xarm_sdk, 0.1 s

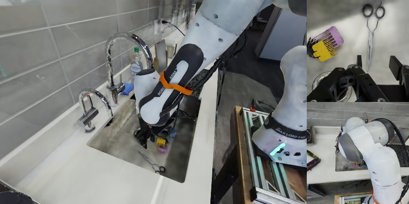R 489 160 121, -11 6 -99, 33 94 2, 49. Camera 337 568 688, 26 -75 -60, -93 -37 5
arm.set_servo_cartesian([489.5, 160.4, 121.0, 178.6, -6.8, 161.1])
arm.set_gripper_position(471)

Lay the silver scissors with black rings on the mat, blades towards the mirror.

arm.set_servo_cartesian([487.2, 167.3, 118.0, 179.6, -8.4, 159.5])
arm.set_gripper_position(465)
